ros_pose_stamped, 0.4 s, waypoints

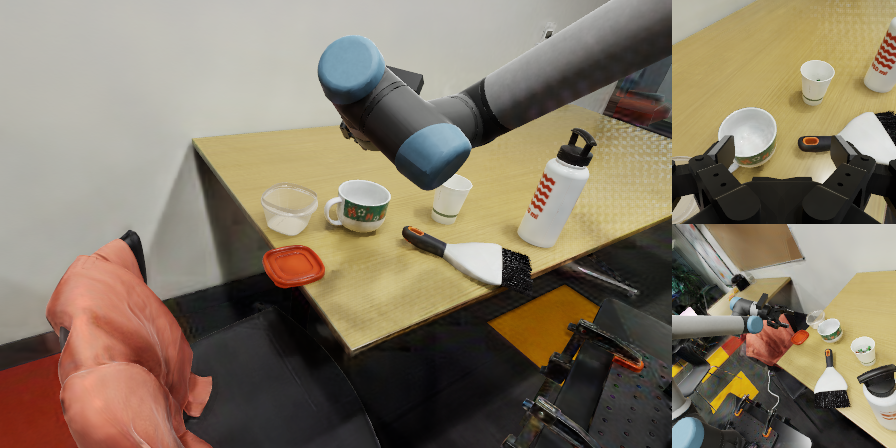R 600 -86 251, 18 -77 -61, -98 -22 -1, 85. Camera 254 526 530, 49 -68 -54, -75 -64 13
pose: {position: {x: 0.5995, y: -0.0857, z: 0.2509}, orientation: {x: 0.700, y: -0.561, z: 0.347, w: 0.274}}
gripper: {position: 0.0849}

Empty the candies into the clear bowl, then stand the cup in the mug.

pose: {position: {x: 0.6116, y: -0.2561, z: 0.1403}, orientation: {x: 0.632, y: -0.586, z: 0.375, w: 0.341}}
